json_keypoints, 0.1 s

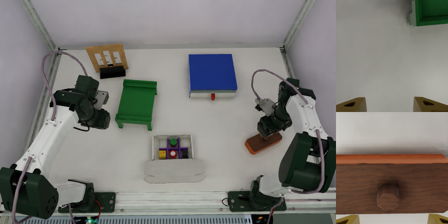R 241 -371 92, 4 0 -100, 41 -91 2, 43. L 249 257 154, 25 -4 -97, -18 -98 0, 31. Camera -168 6 954, 50 0 -87, -1 -100 -1
{"right": {"points": [236.8, -371.3, 212.3, 228.2, -342.6, 91.8, 254.4, -400.2, 92.9]}, "left": {"points": [219.0, 262.3, 269.7, 244.9, 231.9, 153.8, 253.9, 281.8, 153.8]}}

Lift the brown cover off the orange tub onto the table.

{"right": {"points": [232.9, -370.5, 211.7, 221.0, -341.8, 91.7, 246.7, -398.3, 91.7]}, "left": {"points": [218.8, 262.3, 269.8, 244.9, 232.0, 153.8, 253.9, 281.8, 153.9]}}
